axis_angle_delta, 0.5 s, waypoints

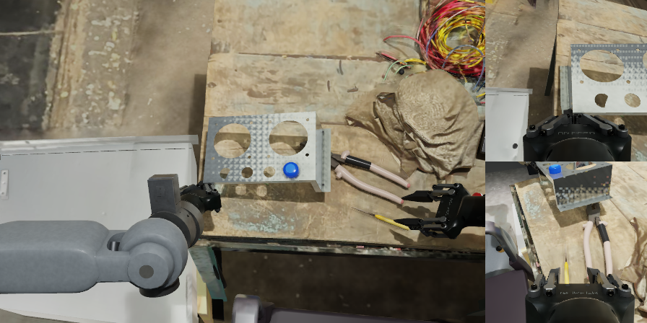R 478 -459 51, 14 63 -77, 97 -23 -1, 44. L 475 -101 23, 67 -8 -74, 13 -96 23, 2. Camera 147 -228 945, 38 8 -92, 19 -98 0

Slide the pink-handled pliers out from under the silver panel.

right position: 5.1 4.3 0.3; rotation: 0.08 -0.51 -0.86 1.0; gripper: 8.4
left position: -0.2 0.0 -0.2; rotation: 0.04 0.65 -0.76 0.4; gripper: 0.0
